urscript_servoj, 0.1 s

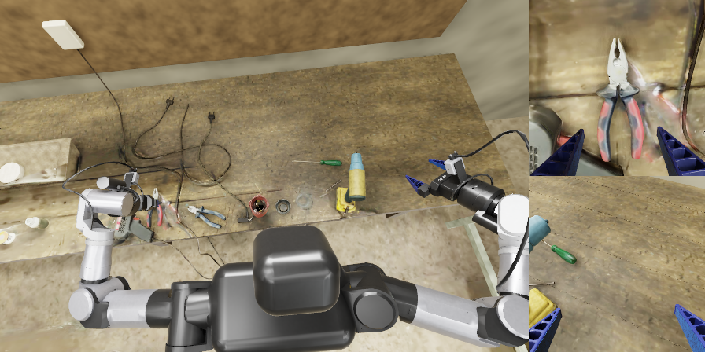R joints 58 -84 -58 -87 33 -58 20, 345 -524 227, 74 38 -56, 47 -88 2, 103. L joints -7 72 16 -104 72 95 78, 345 460 85, 24 0 -97, 0 -100 0, 67. Camera 75 24 1083, 33 -2 -95, -9 -100 -1
servoj([1.0104, -1.4689, -1.0073, -1.5223, 0.5697, -1.0082, 0.3555]) # right
rq_move(0) # right
servoj([-0.1304, 1.2598, 0.2796, -1.8234, 1.2557, 1.6604, 1.3679]) # left
rq_move(90) # left

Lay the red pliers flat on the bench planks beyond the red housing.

servoj([-0.1246, 1.2288, 0.2428, -1.8094, 1.2170, 1.6239, 1.3810]) # left
rq_move(88) # left
